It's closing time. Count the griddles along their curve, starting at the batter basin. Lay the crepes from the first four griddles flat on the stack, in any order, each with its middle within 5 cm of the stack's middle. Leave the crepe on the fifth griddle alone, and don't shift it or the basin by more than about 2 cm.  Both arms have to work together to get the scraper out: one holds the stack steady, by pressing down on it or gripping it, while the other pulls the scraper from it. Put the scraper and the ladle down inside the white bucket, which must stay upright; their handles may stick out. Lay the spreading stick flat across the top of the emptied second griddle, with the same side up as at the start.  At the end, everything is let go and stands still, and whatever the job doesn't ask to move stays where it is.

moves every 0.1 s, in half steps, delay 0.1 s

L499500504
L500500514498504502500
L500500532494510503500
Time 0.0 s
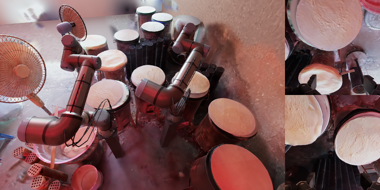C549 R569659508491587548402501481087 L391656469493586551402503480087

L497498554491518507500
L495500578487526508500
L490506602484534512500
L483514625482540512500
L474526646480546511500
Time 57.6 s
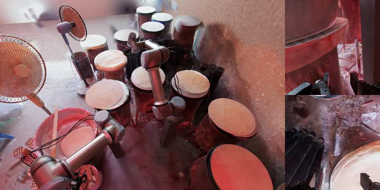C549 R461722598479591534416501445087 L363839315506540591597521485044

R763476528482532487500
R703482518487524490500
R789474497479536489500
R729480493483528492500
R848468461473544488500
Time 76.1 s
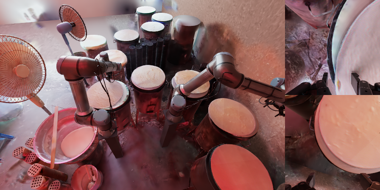C549 R746714392500600500462500592087 L411746516500600500482500402048

L498500498500500500460
L500500500500500500466
L500498500500502500481
L500498500500502500491
L500498500500500500492
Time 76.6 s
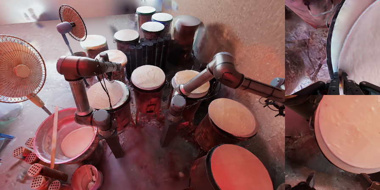C549 R746714392500600500462500592087 L411747515500600500482500402009

L500498500500500500492
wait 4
L500488502
L500476502
L500464502
L500458502
L500454500
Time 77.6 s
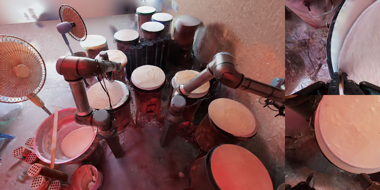C549 R746714392500600500462500592087 L411744515500600500482500402009

L500454500
L500464500
L500476500
L500486500
L500494500
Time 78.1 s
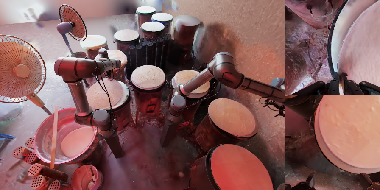C549 R746714392500600500462500592087 L411738515500600500482500402009

hold
hold
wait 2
L501490520504498501492
L498458574516494502492
L494408649532486504492
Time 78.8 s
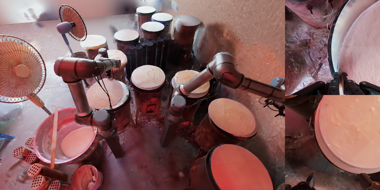C549 R746714392500600500462500592087 L411736517500600501482501402009

L487348726550476505492
L489366698544478504492
L484320736556472502492
L487362674542478502492
L480316707555474499492
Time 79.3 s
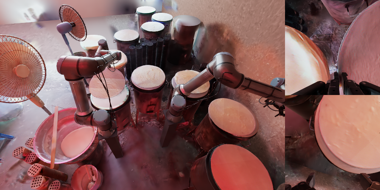C549 R746714392500600500462500592087 L410718544497598522491522403009

L483358655542480500492
L476314680553474499492
L471290684557470498492
L476328646547476496492
L474328632545476496492
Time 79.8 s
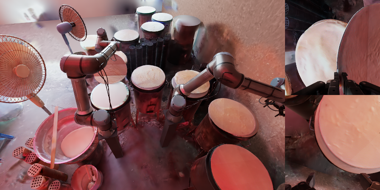C549 R746714392500600500462500592087 L407688574493587549505549413009

L479364598535482497492
L485406569525488497492
L490442543514492498492
L495470524508496499492
L496488512
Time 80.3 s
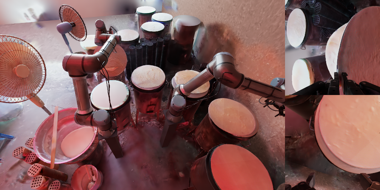C549 R746714392500600500462500592087 L404672585490580560512561421009

L497496506
L497500504
L500502502
hold
hold
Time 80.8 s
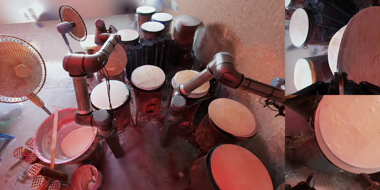C549 R746714392500600500462500592087 L404671586490579561512562422009

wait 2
L501506510
L499518540502500500492
L496540586504500501492
L492566636508500501492
L486598680512500502492
L479632711516500502492
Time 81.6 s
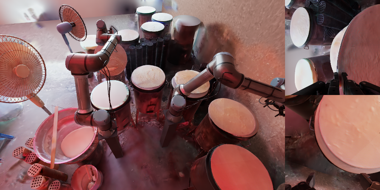C549 R746714392500600500462500592087 L403677598489577562512563424009

L481612669512500502492
L476638674514500502492
L471660672514500502492
L464688675516500502492
L472654635512500502492
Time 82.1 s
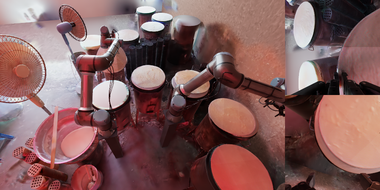C549 R746714392500600500462500592087 L400698626488573568512569428009

L467662621512500502492
L468658601512500502492
L470650585510500501492
L475622565508500501492
L482584542506502501492
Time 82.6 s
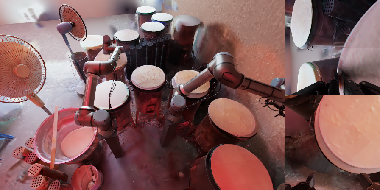C549 R746714392500600500462500592087 L395722643488568572511573433009

L489550523
L492526511
L495512505
L497506504
hold
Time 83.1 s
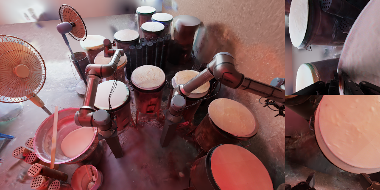C549 R746714392500600500462500592087 L394728645488567573511574434009

hold
hold
L500498500500500500518
L500498498500500500518
L500500498500498500518
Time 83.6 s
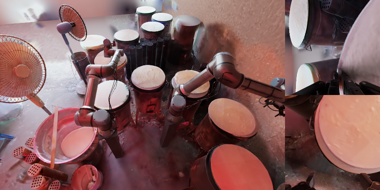C549 R746714392500600500462500592087 L394728646488567573511574434009

L500500498500498500518
L500498498500498500507
L500496500
L502492500
L502494500
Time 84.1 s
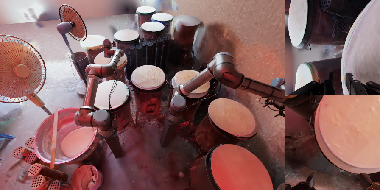C549 R746714392500600500462500592087 L394729646488567573511574434026

L502496500
hold
hold
hold
L503492494500502500531
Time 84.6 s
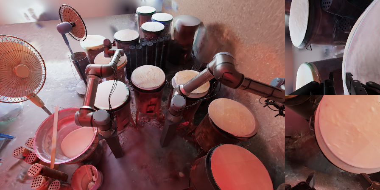C549 R746714392500600500462500592087 L394728646488567573511574434026

L505482491500502500531
L506470485500502500531
L508462483500500500531
L509460479500500500516
L511458479
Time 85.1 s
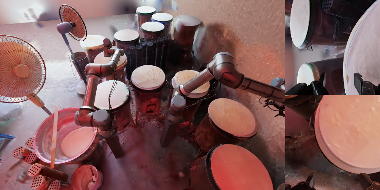C549 R746714392500600500462500592087 L395724644488567573511574434057

L509458479
L509458479
L509458479500500500530
L509458479500500500530
L509456479500500500530
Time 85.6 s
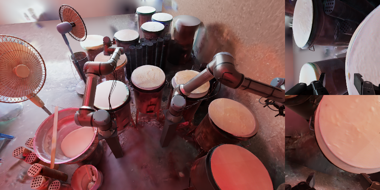C549 R746714392500600500462500592087 L396719641488567573511574434057

L509456479500500500530
L509456479500500500515
L509458477
L509458477
L509460479
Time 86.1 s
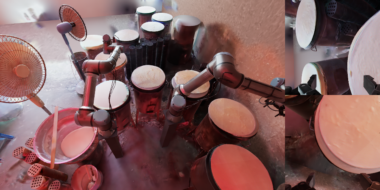C549 R746714392500600500462500592087 L398711637488567573511574434087

L506470483
L506480489
L503490494
L501496496
hold
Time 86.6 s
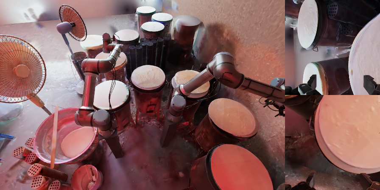C549 R746714392500600500462500592087 L399707636488567573511574434087

hold
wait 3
L508502499
L527510492495498493500
L559518482490494486500
L595530467481490477500
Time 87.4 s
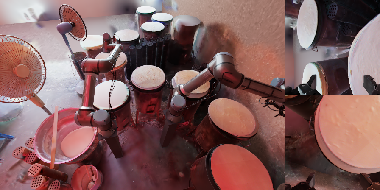C549 R746714392500600500462500592087 L399708635488567573512574434087

L634542448474486468500
L667554426467482461500
L693562401460476456500
L710568377452470455500
L722570352446462454500
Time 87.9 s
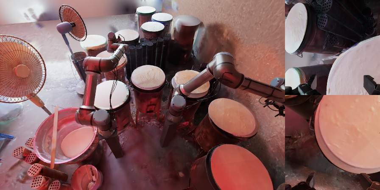C549 R746714392500600500462500592087 L423715625496580560531558425087

L670554378456470466500
L670552362454466469500
L667552343451462473500
L672552317447456477500
L635540351458464484500
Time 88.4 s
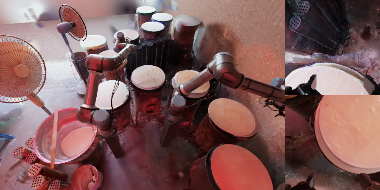C549 R746714392500600500462500592087 L448723606502592540552533421087

L629538338455460488500
L620534333455460492500
L617530322454456494500
L607526319456456498500
L591522333460460501500
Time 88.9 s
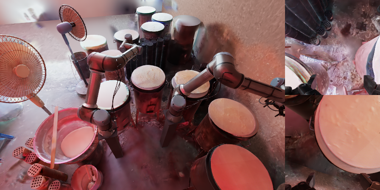C549 R746714392500600500462500592087 L468729581503598517570511429087

L572516356467466504500
L551512394475476503500
L532506430484484502500
L518504460490492501500
L509502479496496501500
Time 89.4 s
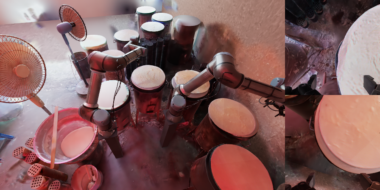C549 R746714392500600500462500592087 L478731561500600501580501441087

L505500491
L505500495
hold
hold
hold
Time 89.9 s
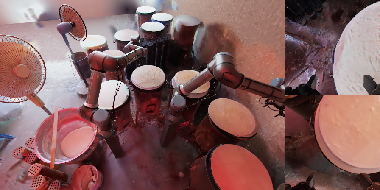C549 R746714392500600500462500592087 L479731559500600500581500442087

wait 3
L498512502
L497524504
L497536506
L497546506
L497548506
L497550506
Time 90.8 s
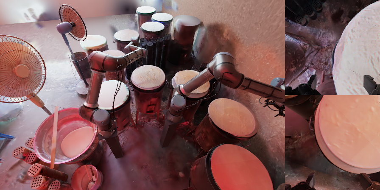C549 R746714392500600500462500592087 L479734559500600500581501441087

L497550506
L497550506
L497550506
L497546506
L497540504
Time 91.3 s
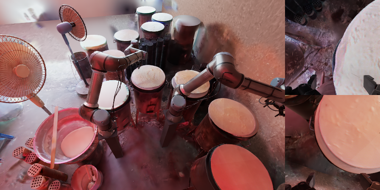C549 R746714392500600500462500592087 L479741560500600500581501441087

L497530504498500500460
L498522502498500500460
L498514502498500500460
L498510502
L498506502500500500460
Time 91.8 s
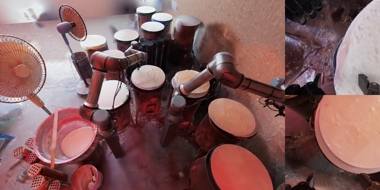C549 R746714392500600500462500592087 L479745560500600500581500441056

L500504502500500500460
L500504502500500500460
L500502502500500500460
L500502500500500500466
L500500500500500500482
